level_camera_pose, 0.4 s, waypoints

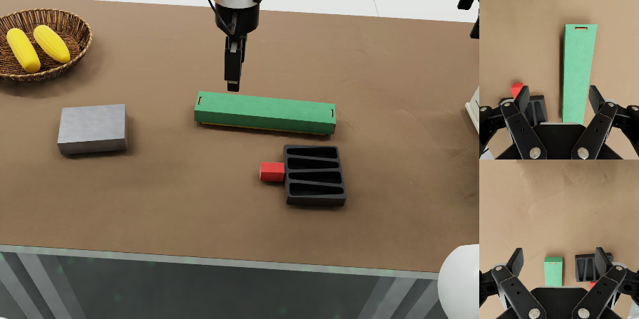R 408 431 707, 0 100 -1, -9 -1 -100, 87. L 16 567 716, 1 100 1, 9 -2 100, 84. Camera 721, 3 75 66, 100 -4 0
R602608427500600499491499400087 L504642429501600501509498600084

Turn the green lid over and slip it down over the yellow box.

R602608427500600500492499400088 L494636421500600500509500600084
